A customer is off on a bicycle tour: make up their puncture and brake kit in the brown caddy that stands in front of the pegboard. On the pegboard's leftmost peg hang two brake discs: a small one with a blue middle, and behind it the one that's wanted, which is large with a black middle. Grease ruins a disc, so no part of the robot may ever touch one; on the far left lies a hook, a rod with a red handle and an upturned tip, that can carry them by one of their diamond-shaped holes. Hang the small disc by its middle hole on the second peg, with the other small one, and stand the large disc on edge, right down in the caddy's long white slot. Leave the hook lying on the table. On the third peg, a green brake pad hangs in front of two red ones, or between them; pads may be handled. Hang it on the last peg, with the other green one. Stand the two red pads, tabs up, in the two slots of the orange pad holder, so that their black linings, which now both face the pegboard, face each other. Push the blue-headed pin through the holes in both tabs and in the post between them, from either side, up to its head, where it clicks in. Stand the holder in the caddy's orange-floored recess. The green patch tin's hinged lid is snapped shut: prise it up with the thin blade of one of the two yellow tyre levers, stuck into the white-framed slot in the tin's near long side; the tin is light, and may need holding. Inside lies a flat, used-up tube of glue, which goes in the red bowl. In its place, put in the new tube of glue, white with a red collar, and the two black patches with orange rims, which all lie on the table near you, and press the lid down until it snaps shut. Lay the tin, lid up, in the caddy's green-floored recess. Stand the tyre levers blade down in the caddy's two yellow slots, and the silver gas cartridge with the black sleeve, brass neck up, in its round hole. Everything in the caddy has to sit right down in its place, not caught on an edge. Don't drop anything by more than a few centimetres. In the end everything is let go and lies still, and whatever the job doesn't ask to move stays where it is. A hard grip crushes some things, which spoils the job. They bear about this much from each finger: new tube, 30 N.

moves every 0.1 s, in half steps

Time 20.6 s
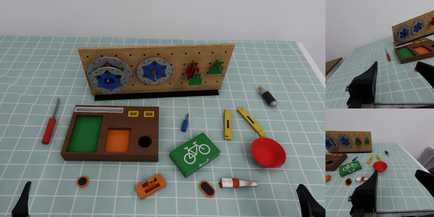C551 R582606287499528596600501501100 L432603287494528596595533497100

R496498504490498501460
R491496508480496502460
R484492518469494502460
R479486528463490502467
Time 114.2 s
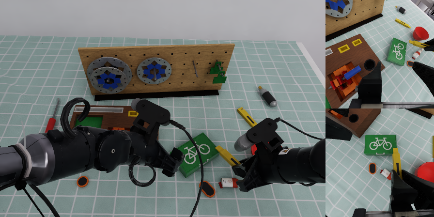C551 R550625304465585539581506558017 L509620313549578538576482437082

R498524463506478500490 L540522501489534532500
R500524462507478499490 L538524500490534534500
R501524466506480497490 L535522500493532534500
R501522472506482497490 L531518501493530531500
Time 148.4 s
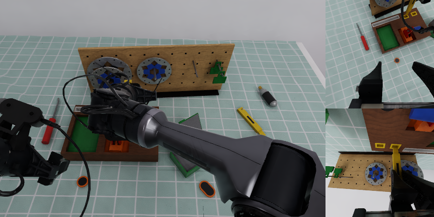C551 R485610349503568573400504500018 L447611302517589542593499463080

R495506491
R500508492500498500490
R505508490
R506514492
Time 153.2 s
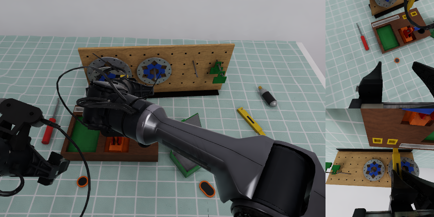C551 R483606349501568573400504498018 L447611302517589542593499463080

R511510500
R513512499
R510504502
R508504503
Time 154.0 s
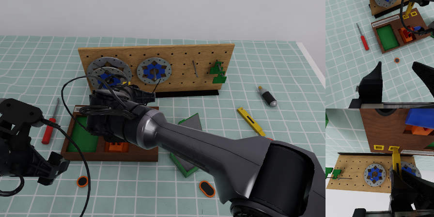C551 R484611348502569572400504499018 L447611302517589542593499463080

R507490504
R507488504
R507488504
R506490503
R506492503
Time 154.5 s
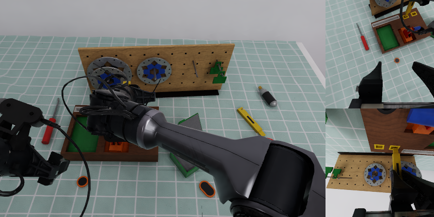C551 R485611349503569573400505499018 L447611302517589542593499463080

R504492502
R503494500
R503494500
R500494500
R500496500
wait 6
R501502499
R500506497
R499506496
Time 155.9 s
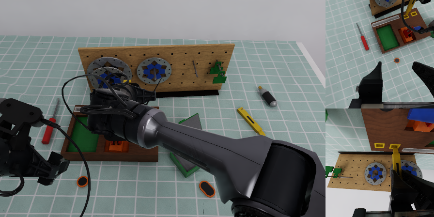C551 R485610349503568573400504500018 L447611302517589542593499463080

R497506494500498500490
R497506491501496501490
R498506489
R496510487
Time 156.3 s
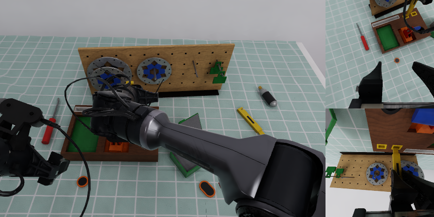C551 R487610348504568573400504501018 L447611302517589542593499463080

R493514487
R493528490
R492542491497496497490
R490542493
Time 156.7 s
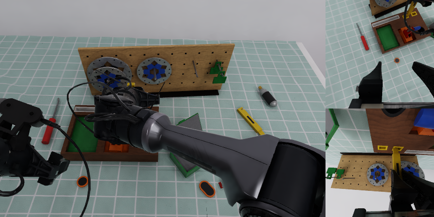C551 R487611348503567574400504501018 L447611302517589542593499463080

R489544491496496498490
R489548491
R486552491496496498490
R482550492
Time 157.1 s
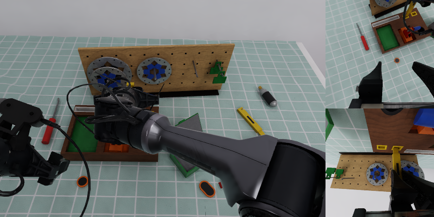C551 R487611348503565576400503501018 L447611302517589542593499463080

R478548494497496500490
R482556492
R488562490
R492532488503498503490
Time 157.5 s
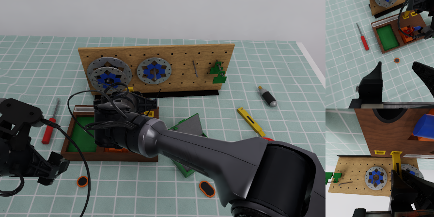C551 R486616349502565576400503501018 L447611302517589542593499463080

R492512488508498506490
R492512486508498506490
R495514486508496506490
R496518490503496503490
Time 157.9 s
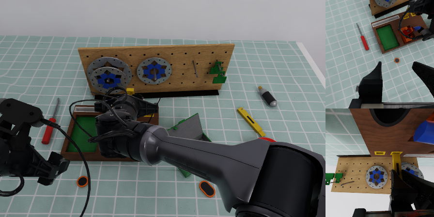C551 R486616348501561580400499501018 L447611302517589542593499463080

R497524494
R497528494496498498490
R497532494
R497532494
R497530494
R497530494
R497530494
R497530494
R497530494
R497528494
R497528494
R497528494
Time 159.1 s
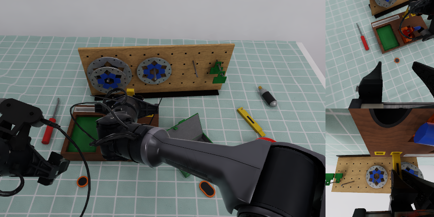C551 R486616348500560580400499501018 L447611302517589542593499463080

R501516499494500497490
R504504502494502497490
R506498503492502497490
R507494502490502495490
R504488502492502497490
